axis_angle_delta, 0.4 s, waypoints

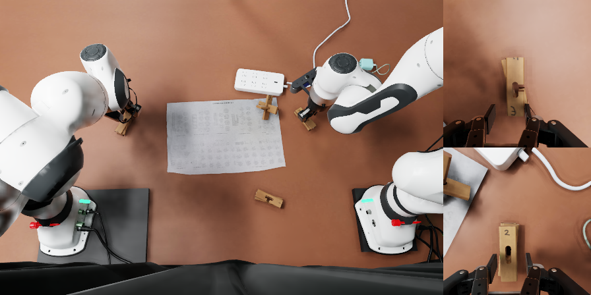R 326 -308 43, 2 -1 -100, 57 -82 2, 46. L 338 352 45, -3 -1 -100, 44 90 -2, 46. Camera -165 29 1102, 33 -1 -94, -1 -100 1

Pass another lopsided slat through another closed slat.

right position: 0.1 0.6 -1.2; rotation: 0.71 0.66 -0.24 1.1
left position: 0.8 0.3 -1.1; rotation: 0.38 -0.91 0.15 1.6; gripper: 4.6
